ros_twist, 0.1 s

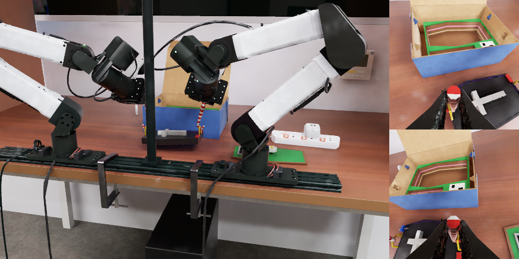R 179 -97 158, 85 16 -51, 3 -97 -25, 11. L 180 85 141, 79 -32 -53, -32 -94 9, 12. Camera -749 -257 367, 93 19 -31, 20 -98 1

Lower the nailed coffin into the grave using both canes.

right_twist: {linear: {x: 0.000, y: 0.000, z: 0.000}, angular: {x: 0.00, y: 0.00, z: 0.00}}
right_gripper: {position: 0.000}
left_twist: {linear: {x: 0.003, y: 0.001, z: 0.001}, angular: {x: 0.00, y: 0.00, z: 0.00}}
left_gripper: {position: 0.000}
